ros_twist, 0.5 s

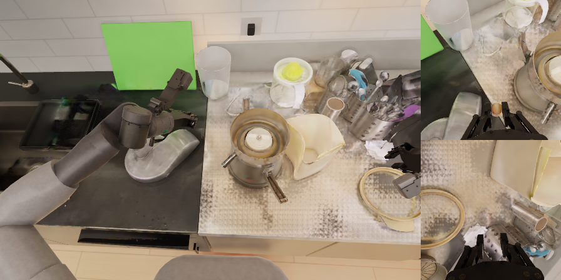R 425 -437 253, 37 24 -90, 68 59 43, 25. L 540 127 300, 62 -33 -71, -47 -88 0, 16. Camera 99 3 911, 50 9 -86, 5 -100 -7

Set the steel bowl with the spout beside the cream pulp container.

right_twist: {linear: {x: 0.045, y: 0.139, z: 0.021}, angular: {x: -0.04, y: 0.08, z: 0.44}}
right_gripper: {position: 0.026}
left_twist: {linear: {x: 0.000, y: 0.000, z: 0.000}, angular: {x: 0.00, y: 0.00, z: 0.00}}
left_gripper: {position: 0.000}
